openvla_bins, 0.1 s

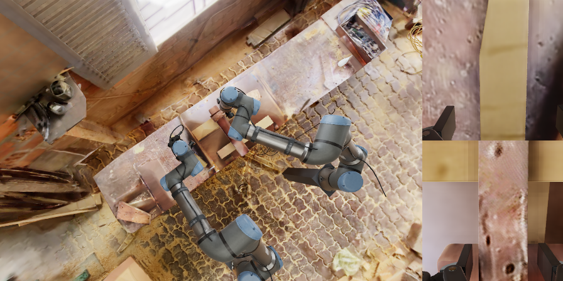R 81 -180 1269, -1 12 99, 59 80 -9, 59. L -154 72 1319, 0 12 99, 65 -75 9, 87. Camera 1370, 0 -12 -99

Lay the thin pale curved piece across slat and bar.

130 126 117 128 128 129 180 128 128 128 128 128 128 255
